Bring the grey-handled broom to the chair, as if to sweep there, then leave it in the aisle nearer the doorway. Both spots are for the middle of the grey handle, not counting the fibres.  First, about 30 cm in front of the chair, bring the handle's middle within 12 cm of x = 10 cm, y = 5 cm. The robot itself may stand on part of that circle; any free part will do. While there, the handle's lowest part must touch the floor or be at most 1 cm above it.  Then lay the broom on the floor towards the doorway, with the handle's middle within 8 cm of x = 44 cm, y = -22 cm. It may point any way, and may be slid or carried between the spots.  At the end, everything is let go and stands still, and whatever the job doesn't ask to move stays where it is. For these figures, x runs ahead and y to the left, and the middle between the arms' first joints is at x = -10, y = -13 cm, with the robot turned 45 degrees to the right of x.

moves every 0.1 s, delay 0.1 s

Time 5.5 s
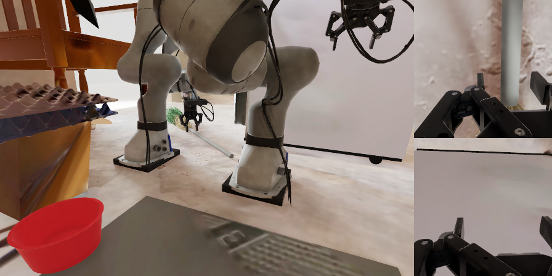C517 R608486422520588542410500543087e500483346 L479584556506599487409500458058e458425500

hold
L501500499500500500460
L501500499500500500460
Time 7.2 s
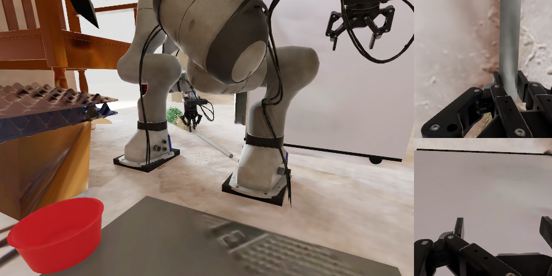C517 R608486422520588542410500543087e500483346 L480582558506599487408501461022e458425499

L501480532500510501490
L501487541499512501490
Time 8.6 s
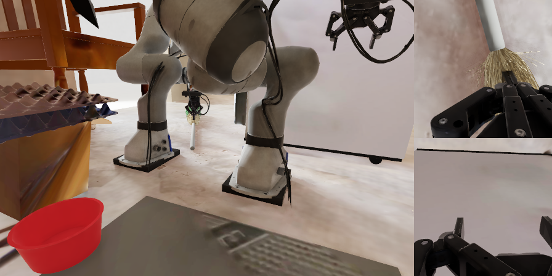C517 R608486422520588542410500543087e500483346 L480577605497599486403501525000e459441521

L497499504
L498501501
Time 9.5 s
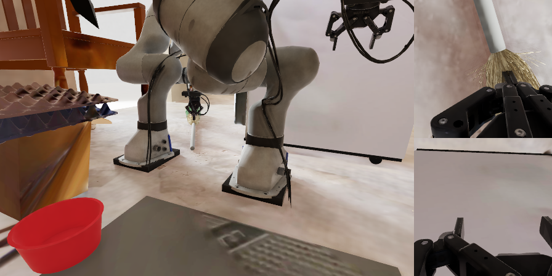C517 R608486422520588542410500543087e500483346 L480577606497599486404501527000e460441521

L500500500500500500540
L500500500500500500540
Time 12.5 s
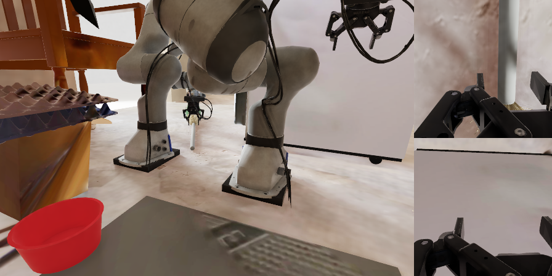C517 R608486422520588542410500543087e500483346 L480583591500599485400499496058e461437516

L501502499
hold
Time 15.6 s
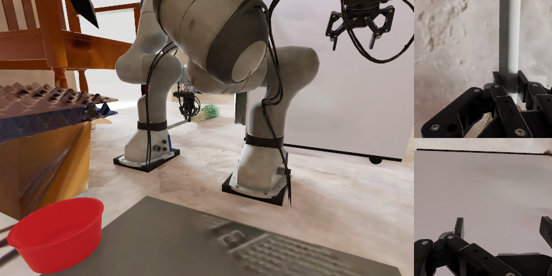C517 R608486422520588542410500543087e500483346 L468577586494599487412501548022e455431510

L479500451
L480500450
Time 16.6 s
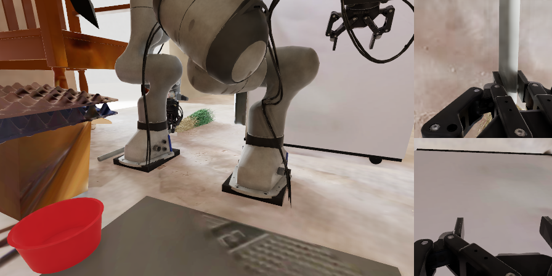C517 R608486422520588542410500543087e500483346 L449582540493599487413501549022e447419488

L490504479
L491503481
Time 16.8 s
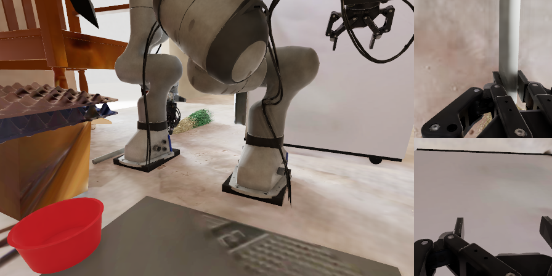C517 R608486422520588542410500543087e500483346 L447583536493599487413500550022e446419487

L494502487
L496501491
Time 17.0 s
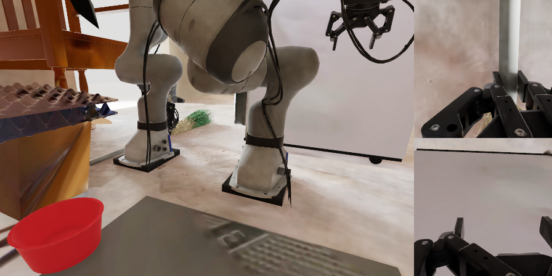C517 R608486422520588542410500543087e500483346 L445583533493599488413500550022e446419486

L498500496
L499500498
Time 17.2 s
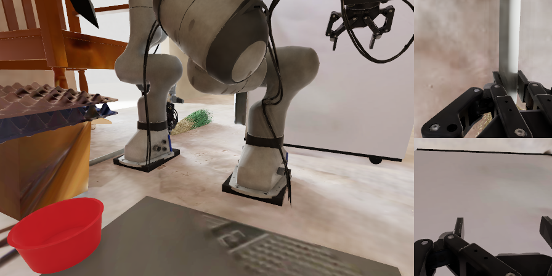C517 R608486422520588542410500543087e500483346 L445583532493599488413500550022e446419486

hold
hold
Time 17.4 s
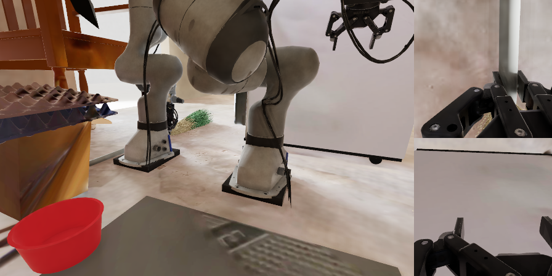C517 R608486422520588542410500543087e500483346 L445583532493599487413500549022e446419485

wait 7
L503495506
L506490512
L512484525
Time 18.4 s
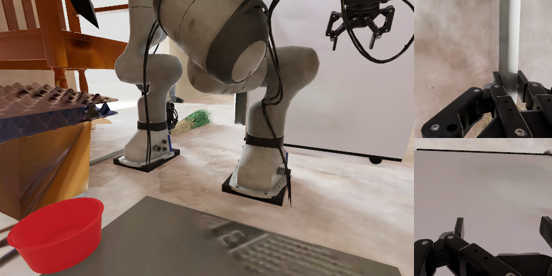C517 R608486422520588542410500543087e500483346 L446581534493599488413500549022e446418484

L516482532
L520488541
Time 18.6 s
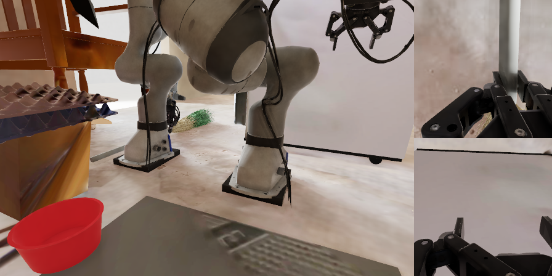C517 R608486422520588542410500543087e500483346 L449578540493599488413500549022e447418483

L522494545
L524501549
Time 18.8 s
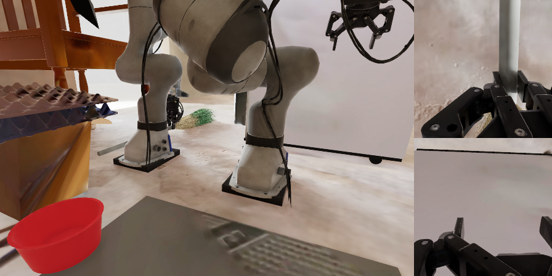C517 R608486422520588542410500543087e500483346 L453576548493599488413500550022e448419487

L524501549
L524500549500499500490
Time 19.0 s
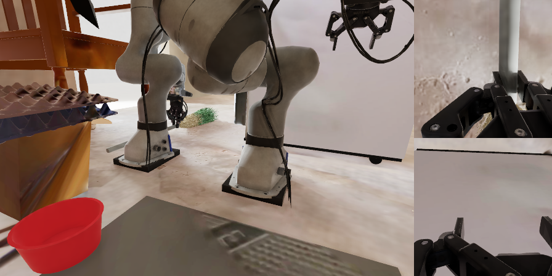C517 R608486422520588542410500543087e500483346 L458576558493599488413500550022e451421493

L524500548
L525501547500498500490
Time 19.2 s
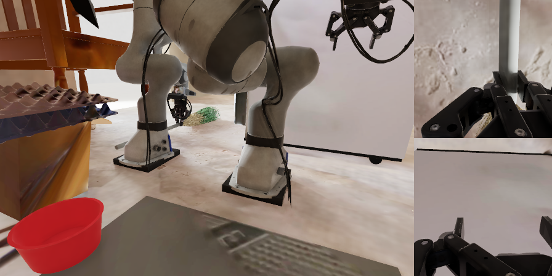C517 R608486422520588542410500543087e500483346 L462576568493599488413499549022e453424499

L525500547
L525499548
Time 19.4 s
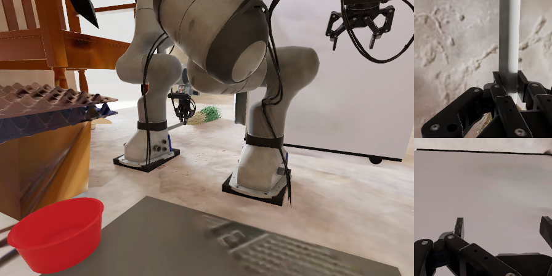C517 R608486422520588542410500543087e500483346 L467576577493599488412499548022e455427504

L526500548499498499490
L527502547499497499490
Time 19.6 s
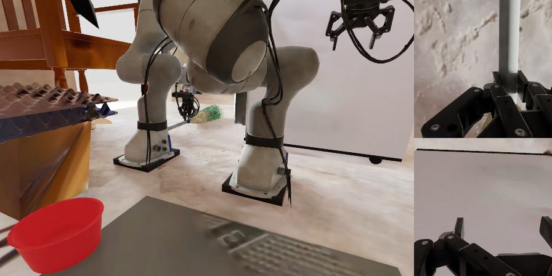C517 R608486422520588542410500543087e500483346 L472576586493599488412499547021e457431510

L528504546
L529507545500497500490
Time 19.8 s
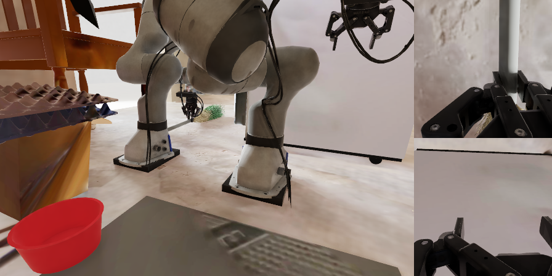C517 R608486422520588542410500543087e500483346 L477577595493599488411500546021e459436515

L530510544500496499490
L528511541499496499490
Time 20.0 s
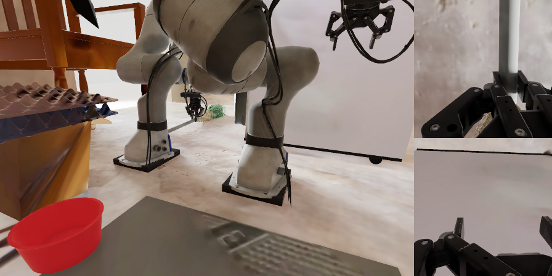C517 R608486422520588542410500543087e500483346 L483579604493599488410499543021e462442520

L526510537499497499490
L522507531499497500490
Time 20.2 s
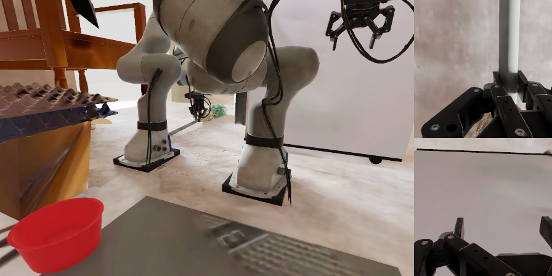C517 R608486422520588542410500543087e500483346 L487581611494599487409500541021e464448525

L521505526
L516504520500498499490
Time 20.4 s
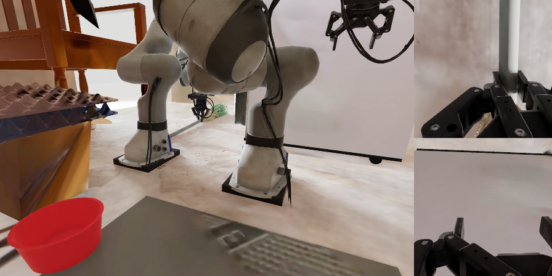C517 R608486422520588542410500543087e500483346 L491582616493599487408499540022e466453528

L512503517
L509503512
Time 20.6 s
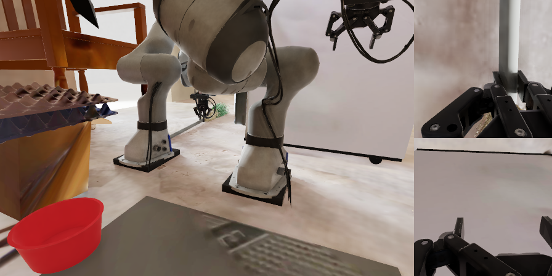C517 R608486422520588542410500543087e500483346 L493583619494599487408499539022e467456530

L508502509500499499490
L506501505
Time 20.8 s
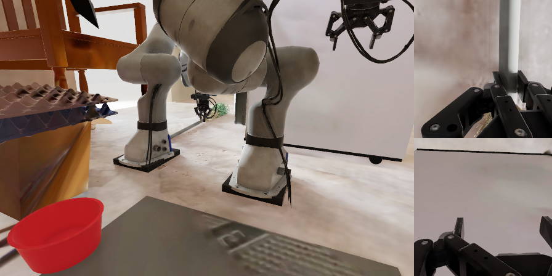C517 R608486422520588542410500543087e500483346 L494583621494599486408499538022e467457531

L504501502
L503501501
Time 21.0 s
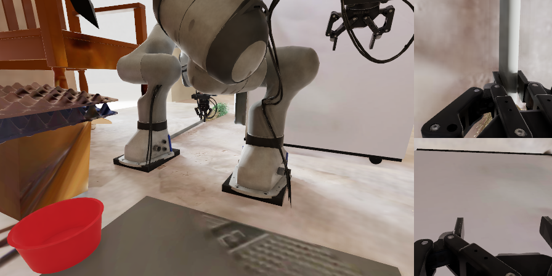C517 R608486422520588542410500543087e500483346 L494583621494599486408499538022e467458531

L503501501
L503501501
L503501501
L503501501
L503501501
L502501501
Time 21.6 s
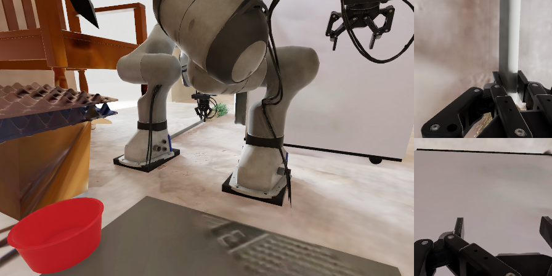C517 R608486422520588542410500543087e500483346 L495583621494599486407500538021e467458531

L502501501
hold
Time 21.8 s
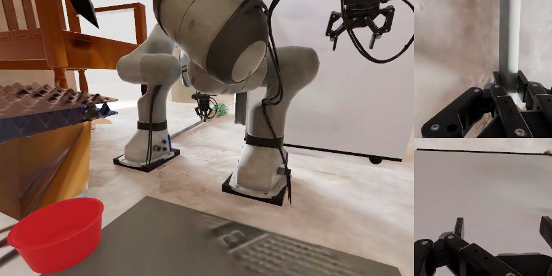C517 R608486422520588542410500543087e500483346 L495583621494599486407500538021e468458531

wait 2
L501500501500499499540
L500499501500500500540
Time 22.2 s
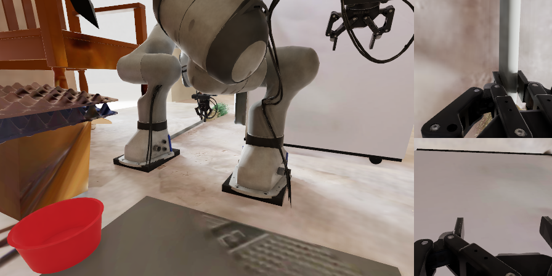C517 R608486422520588542410500543087e500483346 L495583621495599486407500538022e467458531

L500498501500500500540
L499499499500500500540
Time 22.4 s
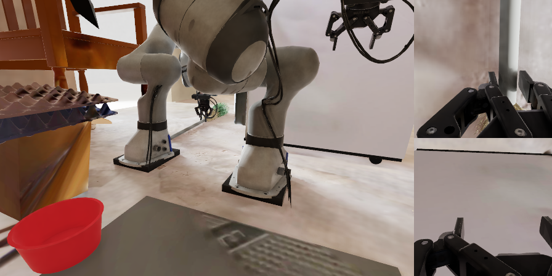C517 R608486422520588542410500543087e500483346 L495583622495599487407500537041e467458531

L499494499500500500540
L499490499500500500538
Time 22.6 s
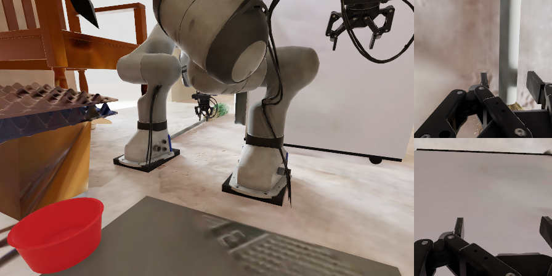C517 R608486422520588542410500543087e500483346 L495582622495599487407500537059e467458531

L499471498500500500529
L498458497500500501519
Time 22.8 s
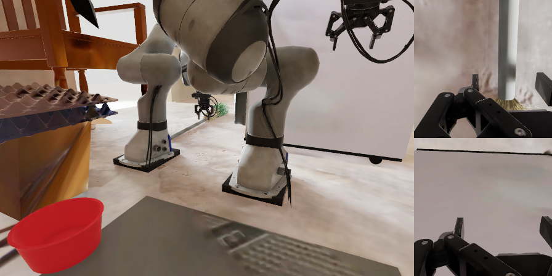C517 R608486422520588542410500543087e500483346 L496578622495599487407501537078e467455530

L498445496499500501510
L498444496
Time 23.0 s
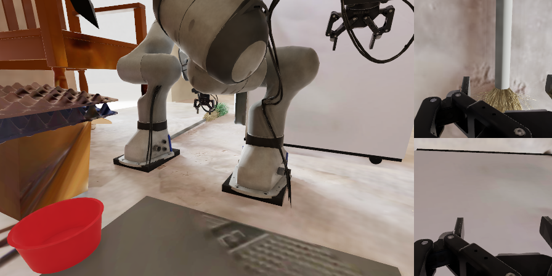C517 R608486422520588542410500543087e500483346 L496566622495599487407500537088e466451527

L498468498
L498491498
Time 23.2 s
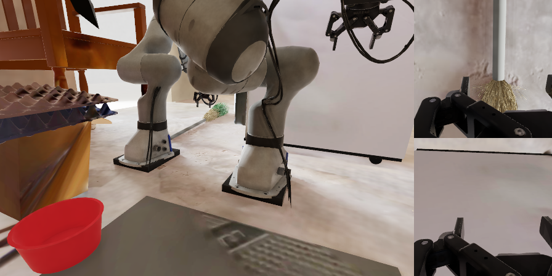C517 R608486422520588542410500543087e500483346 L496557622495599487407501537088e465448525

L498507498
L498504500
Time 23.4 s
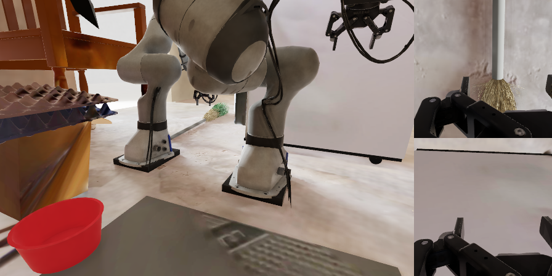C517 R608486422520588542410500543087e500483346 L495559622495599486407501537088e465447524

L498498500
L498499499
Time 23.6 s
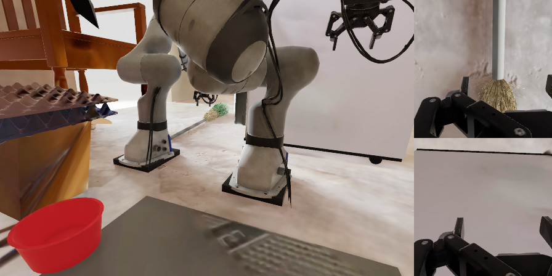C517 R608486422520588542410500543087e500483346 L496559622495599486407501537088e465447525

L498500499
L498500499
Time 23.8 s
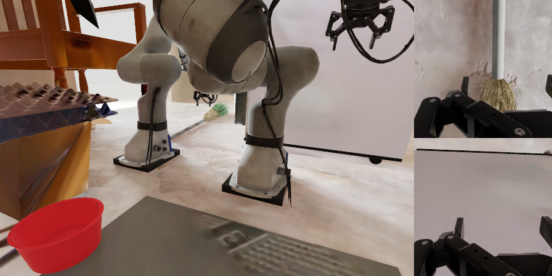C517 R608486422520588542410500543087e500483346 L495559622495599486407501537088e465447525

L498500499
L498500499
L498500499
L498500499
hold
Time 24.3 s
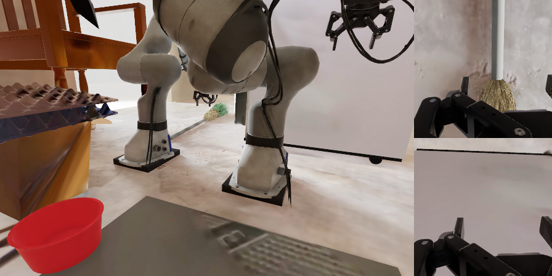C517 R608486422520588542410500543087e500483346 L495559622495599486407500537088e465447525

hold
hold
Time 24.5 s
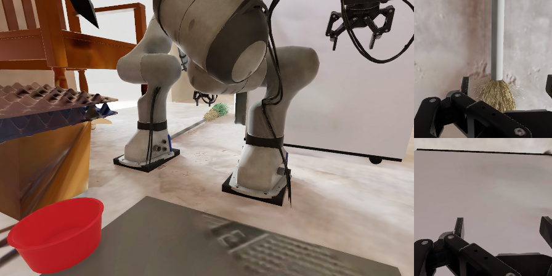C517 R608486422520588542410500543087e500483346 L495559622495599486407500537088e465447525

hold
hold
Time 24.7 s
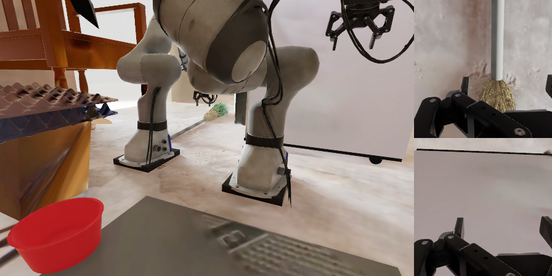C517 R608486422520588542410500543087e500483346 L495559622495599486407500537088e465447525

hold
hold
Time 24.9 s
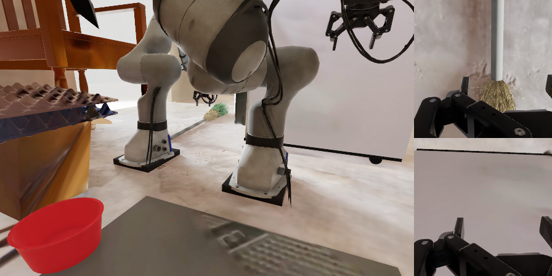C517 R608486422520588542410500543087e500483346 L495559621494599486407500537088e465447524

hold
hold
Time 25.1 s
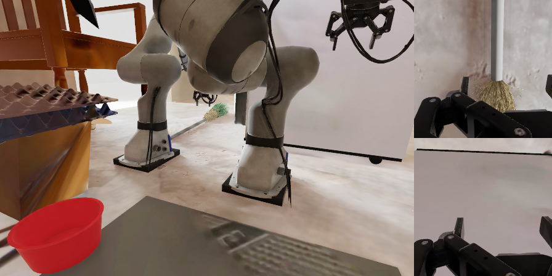C517 R608486422520588542410500543087e500483346 L495559621494599486407500537088e465447524

hold
hold
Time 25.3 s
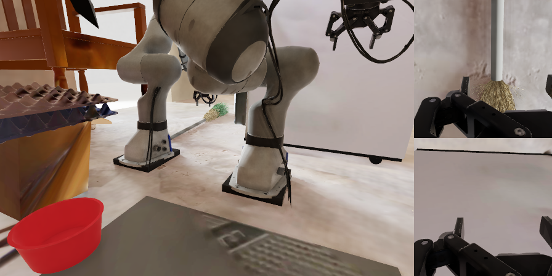C517 R608486422520588542410500543087e500483346 L495559621494599486407500537088e465447524

hold
hold
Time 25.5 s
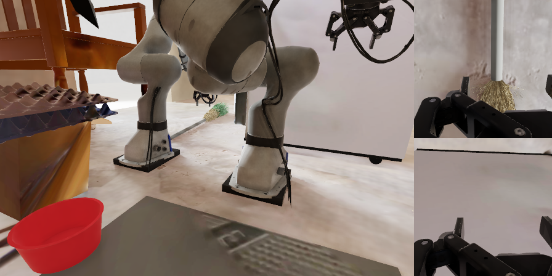C517 R608486422520588542410500543087e500483346 L495559621494599486407500537088e465447524

done
